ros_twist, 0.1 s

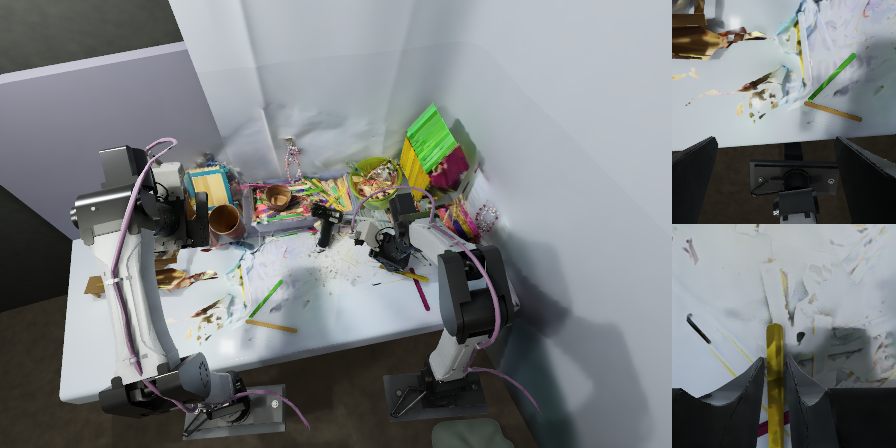R 317 -168 20, 14 34 -93, 92 -39 -1, 16. L 269 278 302, 46 1 -89, 3 -100 1, 87. Camera -97 0 920, 53 -3 -85, -8 -100 -1

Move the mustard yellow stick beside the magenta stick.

right_twist: {linear: {x: 0.003, y: -0.002, z: 0.044}, angular: {x: 0.02, y: 0.03, z: 0.00}}
right_gripper: {position: 0.040}
left_twist: {linear: {x: 0.000, y: 0.000, z: 0.000}, angular: {x: 0.00, y: 0.00, z: 0.00}}
left_gripper: {position: 0.087}
